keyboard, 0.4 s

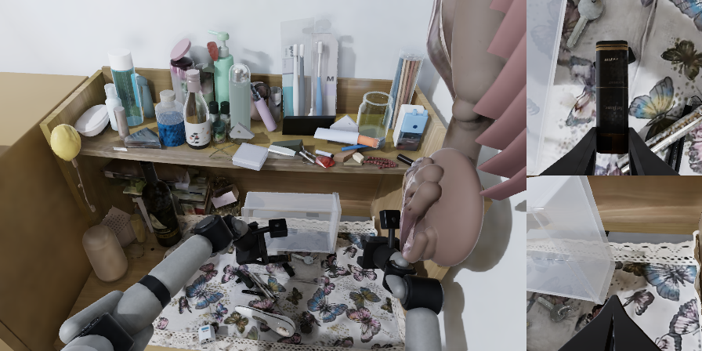R 270 673 540, -23 46 86, 97 18 16, 0. L 18 737 526, 49 87 7, 10 2 -99, 22. Camera 803, 1 65 76, 100 -2 0

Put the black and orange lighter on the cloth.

L> a9 f19 w28 q9 l1 x14
